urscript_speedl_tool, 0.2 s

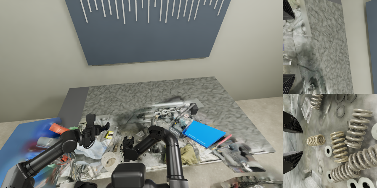R -131 1148 559, -1 71 70, -100 -4 2, 39. L -322 850 542, 5 58 81, 100 3 -9, 105. Camera 1214, -1 71 70, 100 2 0

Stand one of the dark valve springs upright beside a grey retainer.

speedl(in_tool([0.010, -0.002, 0.007, -0.08, -0.20, -0.32]), a=5) # right
rq_move(163) # right
speedl(in_tool([0.000, 0.000, 0.000, 0.00, 0.00, 0.00]), a=5) # left
rq_move(0) # left
